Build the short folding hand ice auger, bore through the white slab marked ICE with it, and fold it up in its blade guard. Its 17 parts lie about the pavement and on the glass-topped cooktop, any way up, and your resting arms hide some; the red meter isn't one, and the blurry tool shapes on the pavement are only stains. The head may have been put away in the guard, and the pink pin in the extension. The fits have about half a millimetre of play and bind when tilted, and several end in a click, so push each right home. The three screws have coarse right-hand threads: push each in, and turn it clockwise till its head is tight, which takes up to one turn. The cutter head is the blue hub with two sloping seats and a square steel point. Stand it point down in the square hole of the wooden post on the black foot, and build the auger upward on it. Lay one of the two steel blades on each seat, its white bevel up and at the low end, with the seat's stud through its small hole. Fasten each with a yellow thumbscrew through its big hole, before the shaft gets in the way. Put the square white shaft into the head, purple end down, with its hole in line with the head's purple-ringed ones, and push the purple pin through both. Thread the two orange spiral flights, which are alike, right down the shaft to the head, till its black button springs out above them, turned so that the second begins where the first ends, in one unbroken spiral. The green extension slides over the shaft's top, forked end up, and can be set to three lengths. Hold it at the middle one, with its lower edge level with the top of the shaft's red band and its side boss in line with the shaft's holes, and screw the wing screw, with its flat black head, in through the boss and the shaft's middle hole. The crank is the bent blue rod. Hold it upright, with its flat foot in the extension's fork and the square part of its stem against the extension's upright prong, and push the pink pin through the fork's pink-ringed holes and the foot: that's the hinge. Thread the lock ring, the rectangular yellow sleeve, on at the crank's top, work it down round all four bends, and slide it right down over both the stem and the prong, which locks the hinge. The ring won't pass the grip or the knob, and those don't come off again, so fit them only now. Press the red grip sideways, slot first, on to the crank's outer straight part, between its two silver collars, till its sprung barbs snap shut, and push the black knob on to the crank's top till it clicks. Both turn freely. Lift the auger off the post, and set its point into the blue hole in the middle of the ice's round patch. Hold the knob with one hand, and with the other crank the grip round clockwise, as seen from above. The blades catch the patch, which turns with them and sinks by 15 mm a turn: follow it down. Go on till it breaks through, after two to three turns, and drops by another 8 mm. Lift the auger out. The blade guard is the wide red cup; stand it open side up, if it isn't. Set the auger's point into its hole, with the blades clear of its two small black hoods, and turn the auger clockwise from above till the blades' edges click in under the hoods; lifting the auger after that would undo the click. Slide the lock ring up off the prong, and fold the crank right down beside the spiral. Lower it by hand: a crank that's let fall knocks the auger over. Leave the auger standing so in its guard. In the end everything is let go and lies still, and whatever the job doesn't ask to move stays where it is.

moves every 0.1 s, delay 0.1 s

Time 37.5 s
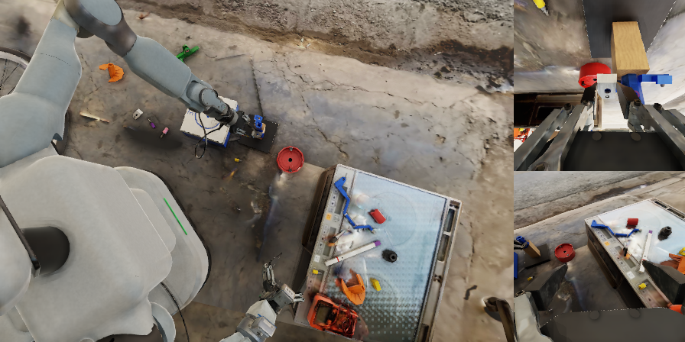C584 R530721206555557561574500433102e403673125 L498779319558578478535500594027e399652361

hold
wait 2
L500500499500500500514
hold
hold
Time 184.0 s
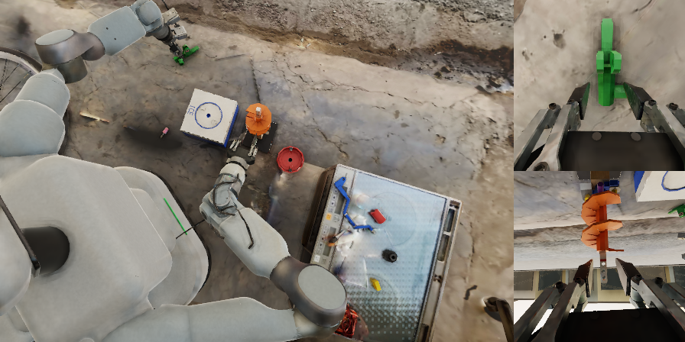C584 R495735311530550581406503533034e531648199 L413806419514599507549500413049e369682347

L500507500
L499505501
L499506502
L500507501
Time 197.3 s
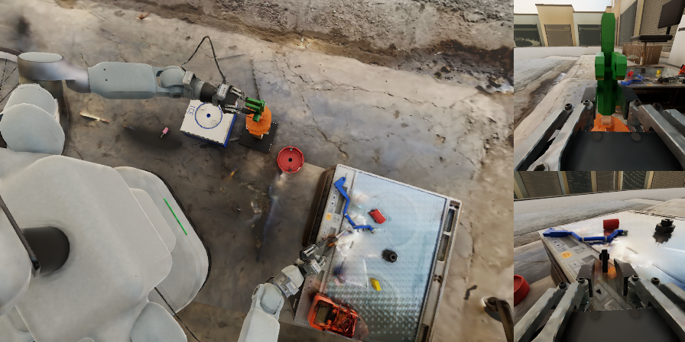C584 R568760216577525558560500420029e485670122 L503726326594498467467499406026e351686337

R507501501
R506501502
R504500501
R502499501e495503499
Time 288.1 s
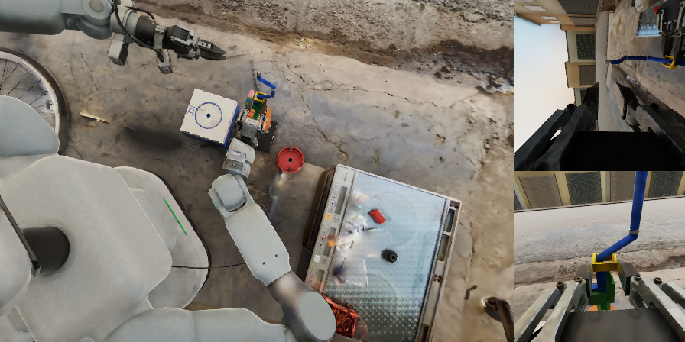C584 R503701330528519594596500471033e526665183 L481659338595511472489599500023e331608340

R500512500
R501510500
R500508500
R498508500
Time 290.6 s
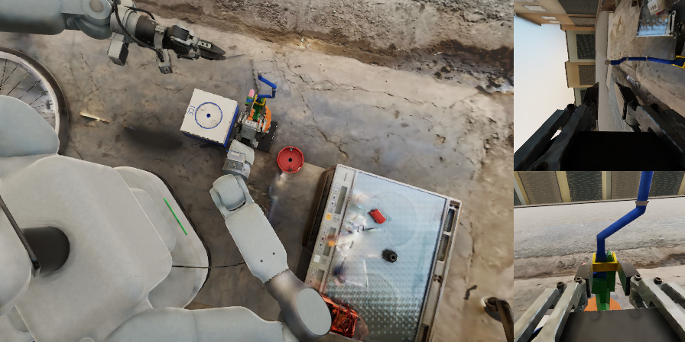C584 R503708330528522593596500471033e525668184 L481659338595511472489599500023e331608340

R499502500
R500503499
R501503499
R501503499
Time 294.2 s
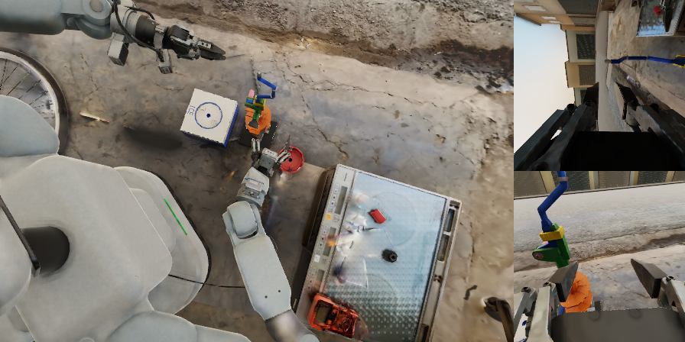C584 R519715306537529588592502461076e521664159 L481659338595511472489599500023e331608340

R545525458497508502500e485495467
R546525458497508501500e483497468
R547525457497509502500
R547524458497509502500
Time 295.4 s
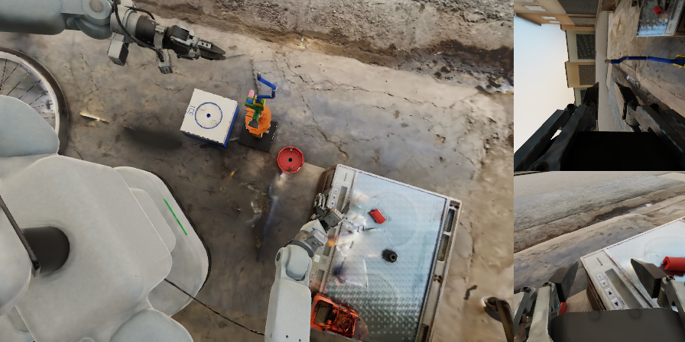C584 R575744257561543566573502431076e509658136 L481659338595511472489599500023e331608340

R548522456497508501500e494507497
R548523455496509501500e494511498
R546525455496509502500
R546524457497508502500
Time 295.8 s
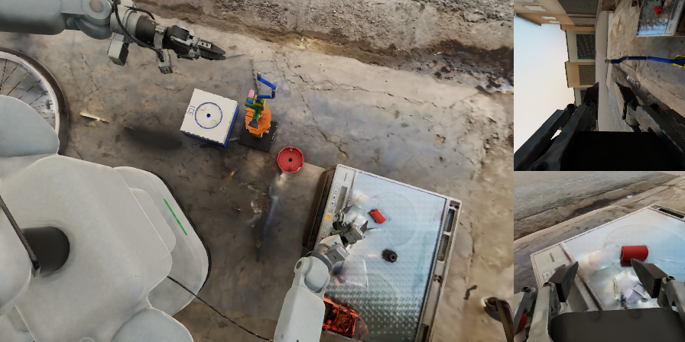C584 R594753240567548557564501423076e508660136 L481659338595511472489599500023e331608340

R529514473498505500500
R511505490
R499501502
hold
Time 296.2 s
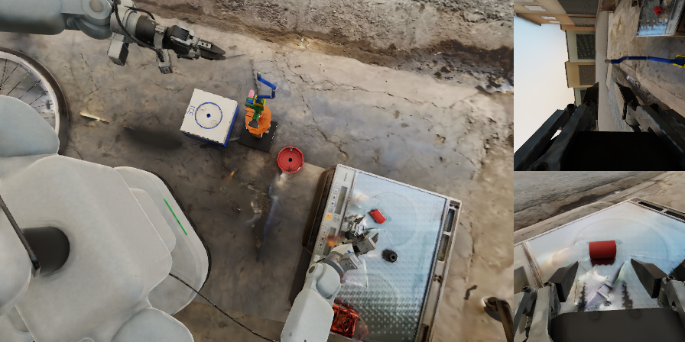C584 R603757231570549552560499420076e508662137 L481659338595511472489599500023e331608340

hold
hold
R506505504500499501493
R511508507501499501493
R511506506501500500495
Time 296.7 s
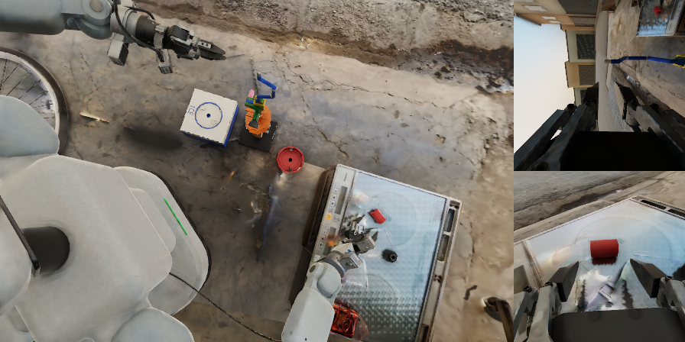C584 R604759233569550553561500420072e509663138 L481659338595511472489599500023e331608340

R510505504
R509505505
R508504505
R506502503
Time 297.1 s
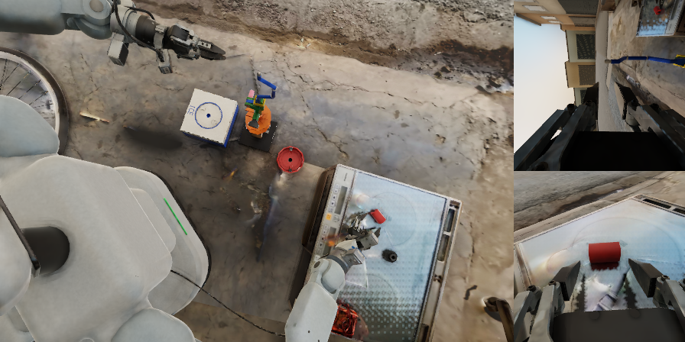C584 R608761235569549553560501420070e510666142 L481659338595511472489599500023e331608340

R505502502
R505502503
R505503504
R505503504
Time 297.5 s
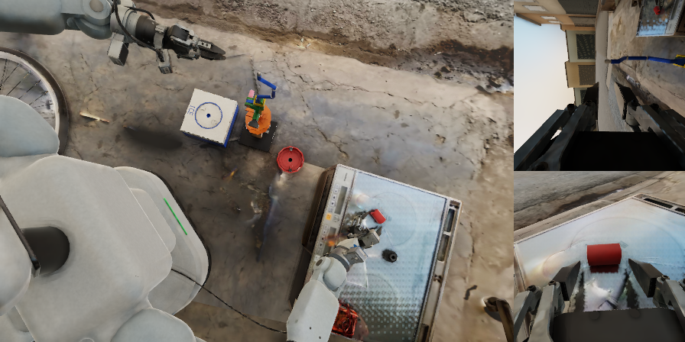C584 R610762236569549553560500420070e511667144 L481659338595511472489599500023e331608340

R504503504
R503501502
hold
hold
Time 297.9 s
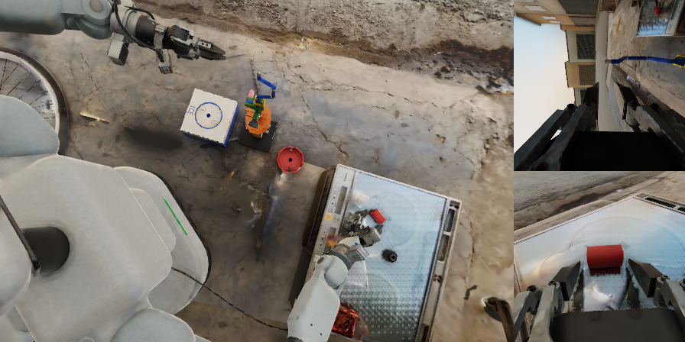C584 R611763237569549553560501420070e511668145 L481659338595511472489599500023e331608340

hold
hold
R500500500500499500460
R500500500500499500460
R501500499500500500460
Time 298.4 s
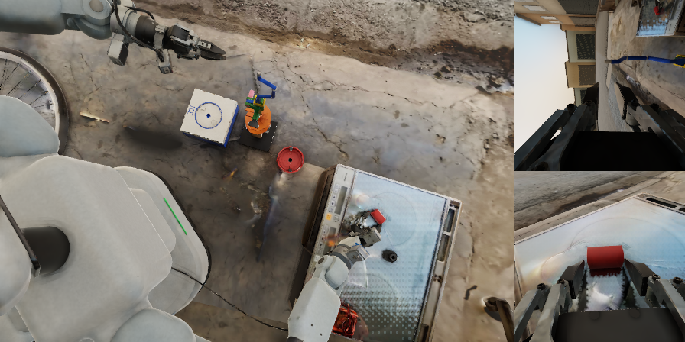C584 R611763237569549553561501421053e511668145 L481659338595511472489599500023e331608340

R500500500500500500460
R500500500500500500460
R500500500500500500460
hold
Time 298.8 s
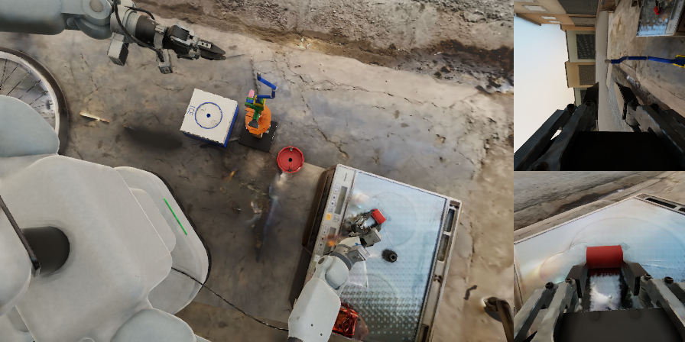C584 R611763237569549553561501421047e511668145 L481659338595511472489599500023e331608341

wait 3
R500485500 L511518484506502505531
R500470500 L522536468513505510531
R481468511496489497490 L526539455514508510522
R459476524492478495490 L526538457514507510506
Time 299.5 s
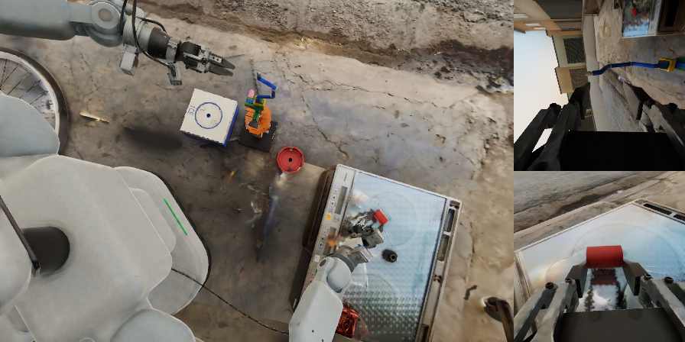C584 R610756237568550554563499423047e511664142 L487670331592525470478597513050e334617345

R446485529490474495490 L526538457513507511500
R447484528490474494490e493487485 L527536457513507510500
R448483527490474495490e493489487 L528534459514507509500
R449482526491475495490 L528534458514507510500
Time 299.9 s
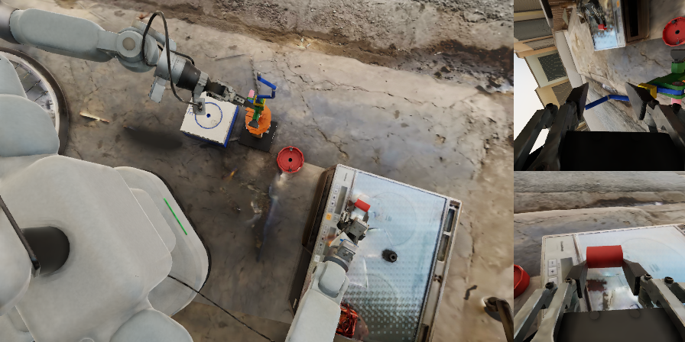C584 R589750249549554568586482453048e509656136 L497689315582548470463586536053e346645353

R450481527491474494490 L528535457514507510500
R449482528491474495490 L528536457514507510500
R449481527491475495490 L528540459514507511500e578548489
R450481527490474494490 L527541458514507511500e580539484
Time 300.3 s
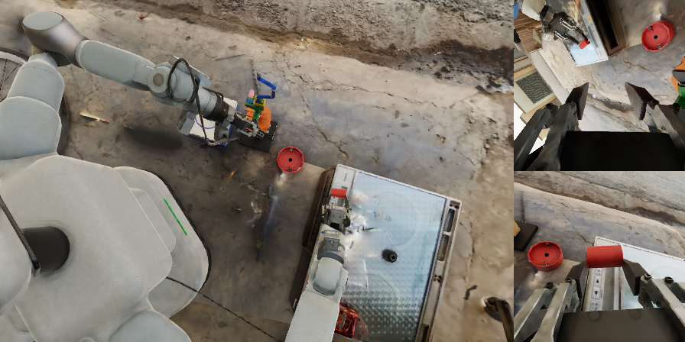C584 R567743259526562574595471491048e509652134 L508705299570567476455568557053e374672353

R449481527490474494490e504502505 L527542458514507512500
R449480529491474494490e506506509 L526543459514507512500
R448479530492474495490 L517525477508504507500
R449480530491474494490 L505509493502501503500
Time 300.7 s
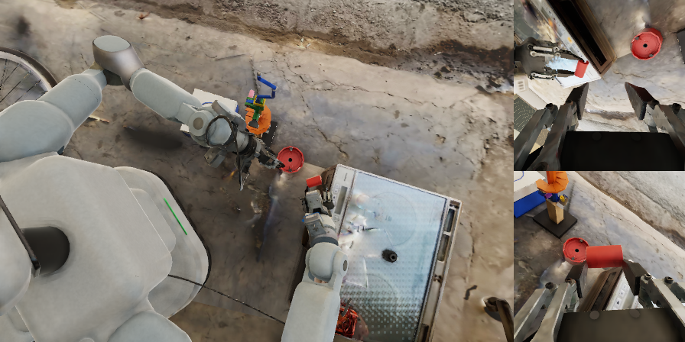C584 R545737269503572569588465533048e512652137 L518721283557581484452549573053e403683346

R450480530491474494490 L501501504e503490507
R448480529491473495490 Le503489507
R471487517495485497490 L501500502
R492494507500496498490e502506506
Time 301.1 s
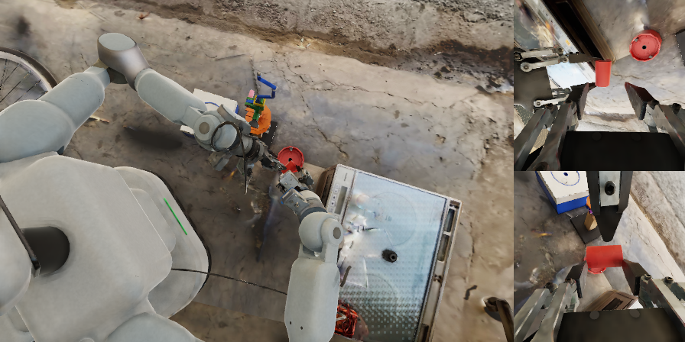C584 R525731279486581557568466565048e519653147 L519722282556582485451547573053e406681346

R501502498e497506498
hold
hold
hold
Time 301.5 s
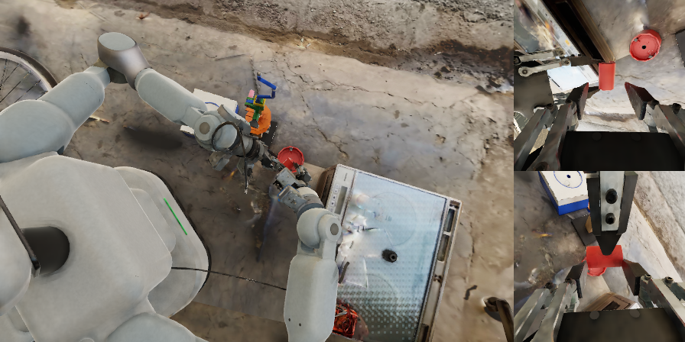C584 R524730280486581557566465566048e519654148 L519722283555582485451547574053e406681347

L505507498
L509513498499501499500
L508514499
L505514500
L505511498
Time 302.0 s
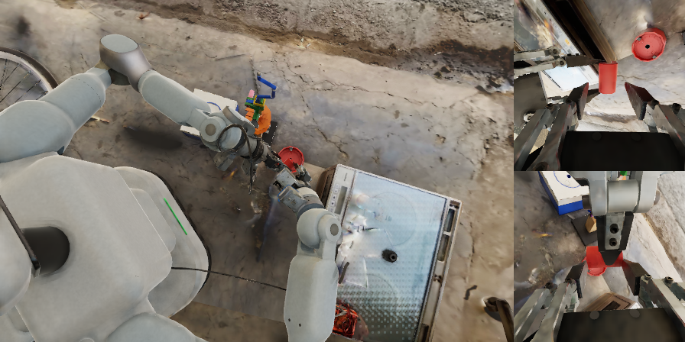C584 R524730280486581557566465566048e519654148 L522726282556581483452548573053e407682346

L504510498
L502507499
L502507499
L503507499
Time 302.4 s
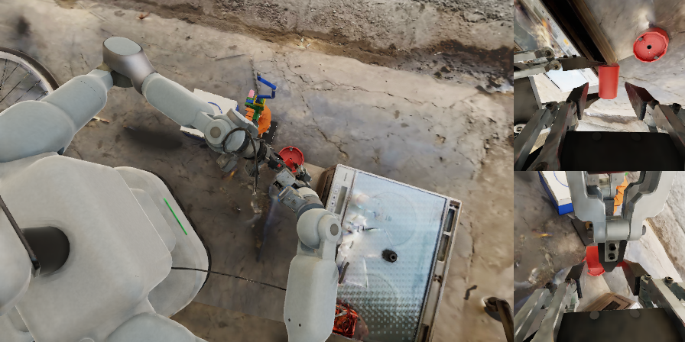C584 R525730280486581557566465566048e519654148 L524728281556581483452548573053e408683345

L503508498
L503508499
L501506499
L500503500
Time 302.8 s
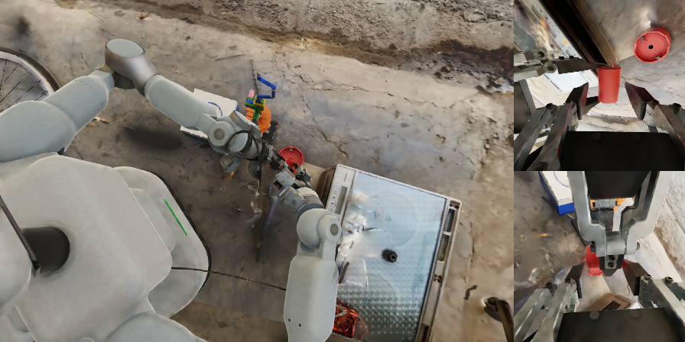C584 R525730280486581557566465566048e519654148 L526731281556581483452548573053e409684344

hold
hold
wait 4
L500500500500500500460
L500500500500500500460
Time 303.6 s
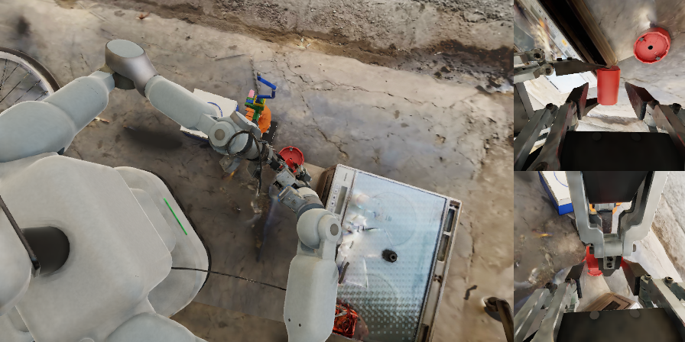C584 R524730280486581557566465566048e519654148 L526731281556581483452548574048e409684344

L500500500500500500460
L500500500500500500473
L500500500500500500473
L500500500500500500473
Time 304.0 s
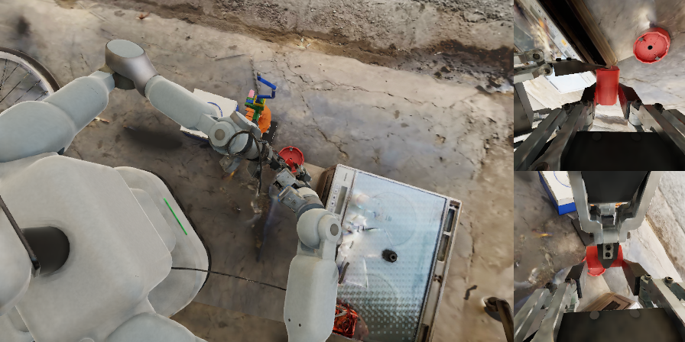C584 R525730280486581557566465566048e519654148 L526731281556581484452548574028e409684343

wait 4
R500500500500500500514
R500500500500500500510
R500500500500500500508
hold
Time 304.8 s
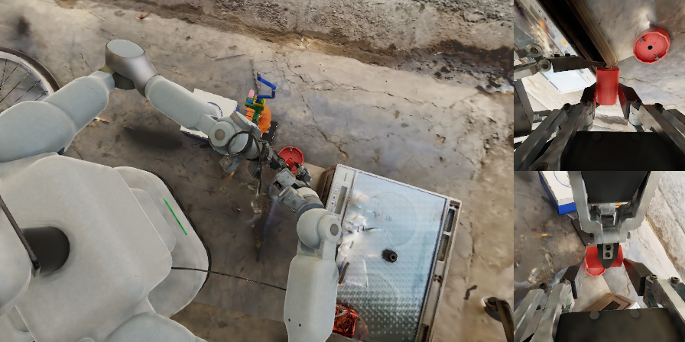C584 R525730280486581557566465566056e519653148 L526731281556581484452548574028e409684343

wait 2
R502485490
R504471480
R503453497504498502500 L477496513496499505490
R496444517507495504500 L453493527492498510490
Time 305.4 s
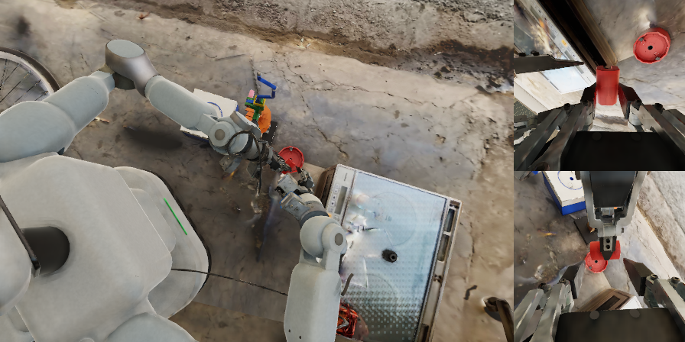C584 R525723276485581557566466567056e518651145 L523731281554582482451548573028e407683345

R496440527509494504500 L446489538491496512490
R496441529510495504500e507506513 L446487534490496512490
R495443531512494505500e507510516 L446486532489495512490
R492445533513493506500 L445486532488494513490
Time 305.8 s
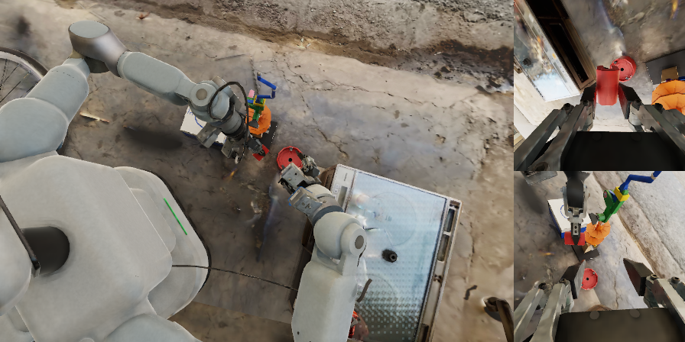C584 R521699285474572565563462568056e520650148 L501728293540587471439549563028e389675353

R493449535514493506500 L445484530486493514490e454463515
R492449538515492507500 L446482531485492515490e454460512
R490458543518491508500 L450478531484490515490
R489464548521490508500e506528540 L453475530481489516490
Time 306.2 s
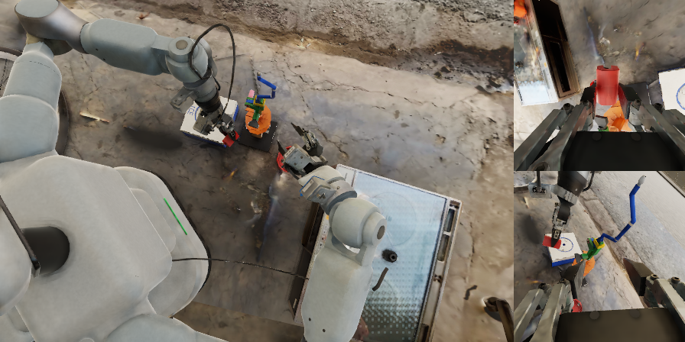C584 R516677300458553574559454566056e523654158 L476722303524585453423546544028e370661358

R487482551522490509500e501539546 L463471528479487515490
R486493554524489510500 L473469527478485514490
R493503532513494507500 L486467523477484513490
R502505511503500503500 L496468521477483512490e490485500
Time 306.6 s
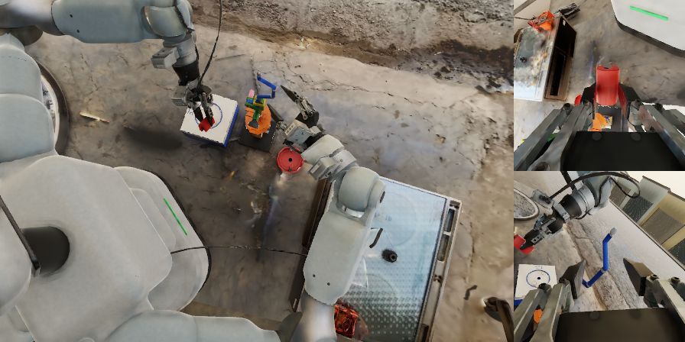C584 R509669319442523578555440559056e524666175 L461709311517569430408537515028e358651358

R505499500 L511469519476482509490e497491501
L520471520476481508490
L533474520476481506490
L541476520476480504490
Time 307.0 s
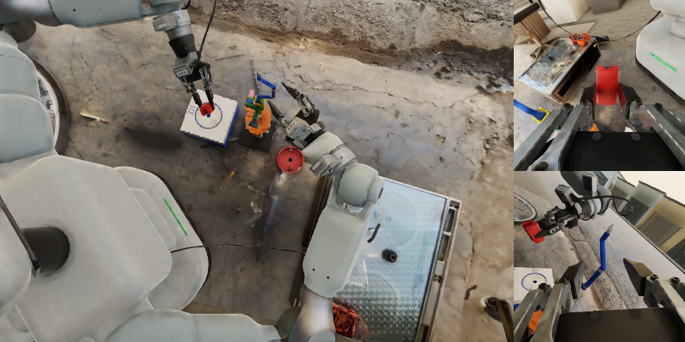C584 R510670321442521578556440558056e524668177 L466695317530543415405524479028e357649358

L549480522476480502490
L553484525477480501490
L556489523479481499490
L556492521481482498490
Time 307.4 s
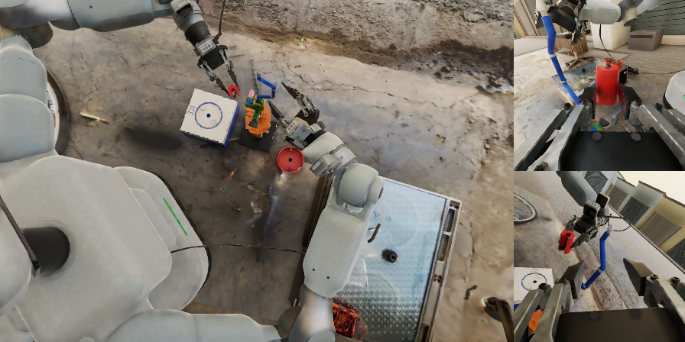C584 R510670321442521578556440557056e524668177 L487686325554514417416509447028e363656358

L549497508486487498490
L542500497490491499490
L523498496495496499490
L505499498
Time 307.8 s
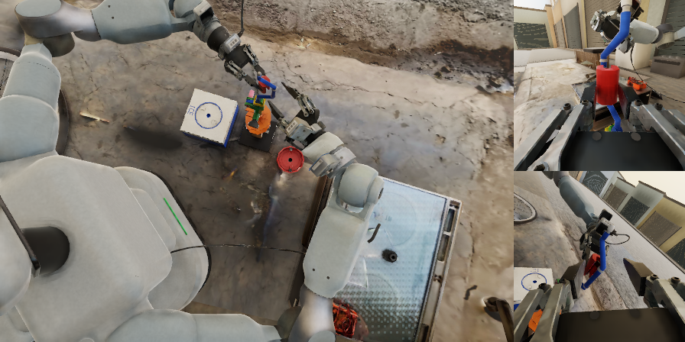C584 R510670321442521578556440557056e524668177 L506685328568498427427500432028e371664357

L500499502
L500499501
hold
R494502508500501500474
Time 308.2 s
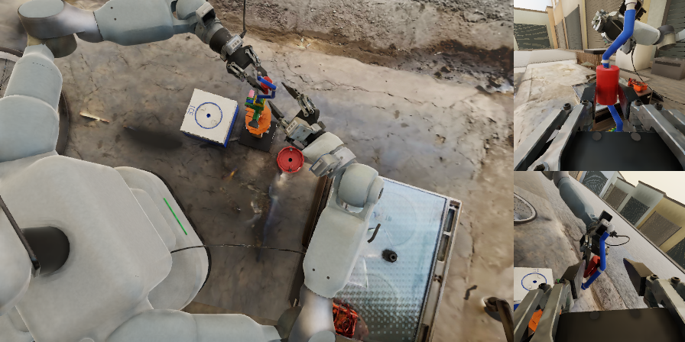C584 R510670321442521578556440557056e524668177 L507685327568497427427500432028e372665357

R490504513500501500474
R487504511500500501482
R490504509
R492504509
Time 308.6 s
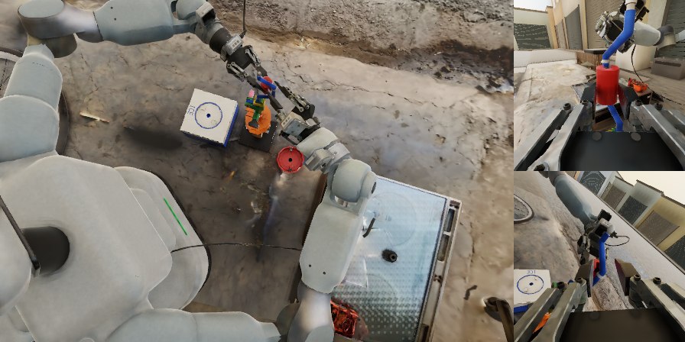C584 R508671325443520580557440556031e524669179 L507685327568497427427500432028e372665357

R491503509
R494502506
R495502505
R495502506
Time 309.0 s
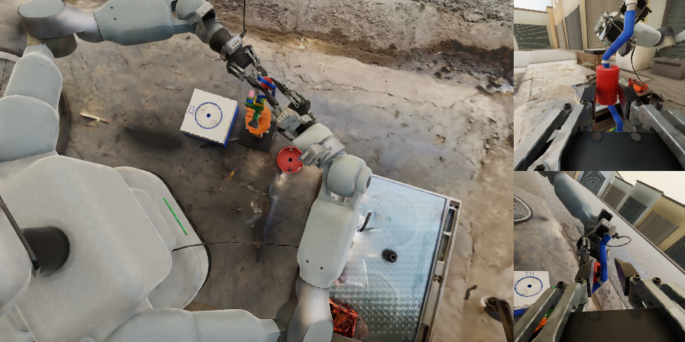C584 R505671327443520580557440556031e523670180 L507685327568497427427500432028e372665357

R495502506
R495502506
R496502506
R496502504
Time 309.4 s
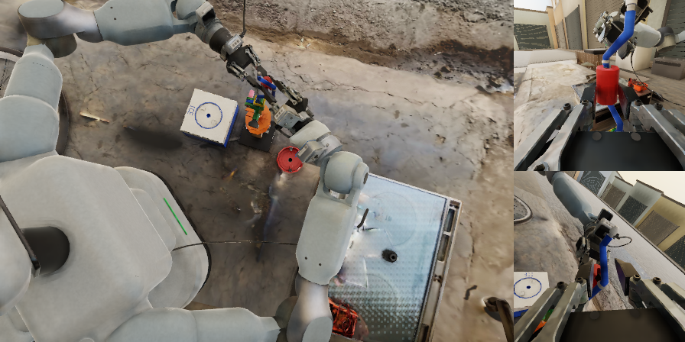C584 R504672329443520580557440556031e523670182 L507685328568497427427500432028e372664357

R498501502
hold
hold
R499500501500500500468
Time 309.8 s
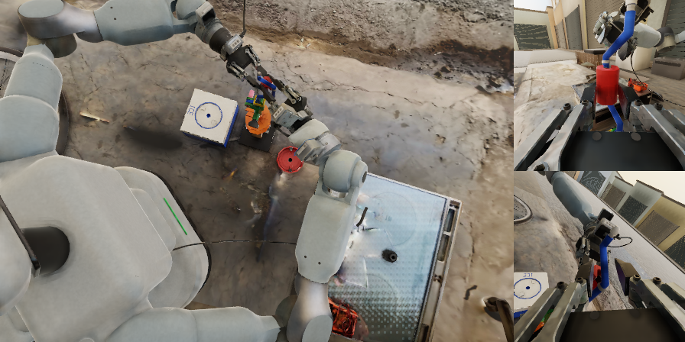C584 R503672330443520580557440556031e523671182 L507685328568497427427500432028e372664357

R499500501500500500469
R499500500500500500480
R499500500500500500491
R499500500500500500491
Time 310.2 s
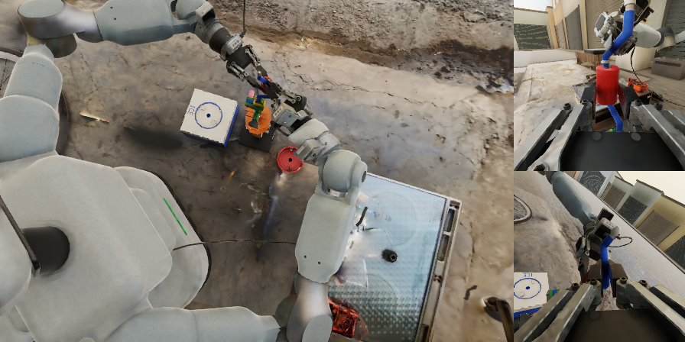C584 R503672330443520580557440556010e523671183 L507685328568497427427500432028e372664357

R500500500500500500491
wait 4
L502499499500499501490
L504499497500499502490
L505499494
L505500492
L504502493
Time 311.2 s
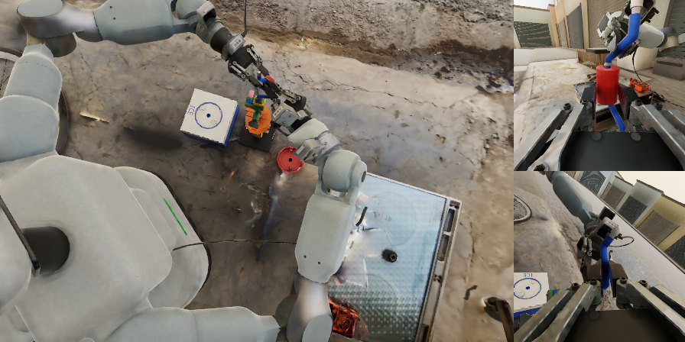C584 R503672330443520580557440556010e523671183 L509684327569498428428499431028e372664357

L502504494
L502504495
L502504496
R498500500 L502505496
